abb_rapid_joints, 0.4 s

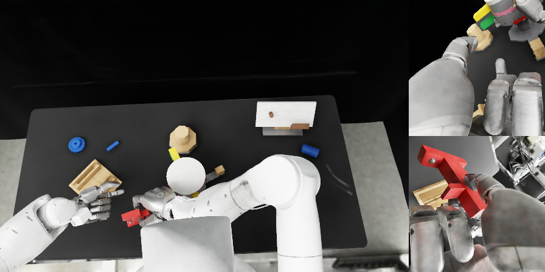R joints 116 -4 -45 110 -40 -40 -25, 321 160 128, -15 52 -84, -99 -14 9, 17, tips -51 -80 195, -49 -106 195, -30 -76 98, -10 -80 91, 9 -86 81. L joints 105 -73 -41 101 36 2 -29, 408 218 146, 30 -96 -2, -16 -3 -99, 41, tips -48 71 195, -48 121 195, -25 80 97, -5 82 92, 13 87 82. Camera 69 -34 1240, 41 -3 -91, -10 -99 -2
T_ROB_R: MoveAbsJ [116.4,-3.8,-45.5,110.0,-40.1,-40.3,-25.4], vmax, fine, tool0;
T_ROB_R: g_MoveTo 16.6;
T_ROB_R: Set_thumb [-51.3,-79.7,195.2];
T_ROB_R: Set_index [-49.4,-105.6,195.4];
T_ROB_R: Set_middle [-30.0,-75.8,98.1];
T_ROB_R: Set_ring [-9.8,-79.9,91.5];
T_ROB_R: Set_little [9.1,-86.0,81.1];
T_ROB_L: MoveAbsJ [104.9,-73.2,-41.2,101.0,35.5,1.9,-29.1], vmax, fine, tool0;
T_ROB_L: g_MoveTo 41.3;
T_ROB_L: Set_thumb [-48.4,71.0,194.8];
T_ROB_L: Set_index [-47.8,121.4,195.2];
T_ROB_L: Set_middle [-24.8,79.9,96.5];
T_ROB_L: Set_ring [-5.0,82.0,91.7];
T_ROB_L: Set_little [13.4,87.2,81.7];

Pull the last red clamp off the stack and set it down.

T_ROB_R: MoveAbsJ [114.6,-2.1,-46.8,108.8,-40.7,-42.0,-26.5], vmax, fine, tool0;
T_ROB_R: g_MoveTo 0.0;
T_ROB_R: Set_thumb [-51.7,-78.8,195.6];
T_ROB_R: Set_index [-49.1,-105.0,195.1];
T_ROB_L: g_MoveTo 43.6;
T_ROB_L: Set_thumb [-48.4,71.1,194.8];
T_ROB_L: Set_index [-47.7,121.1,195.2];
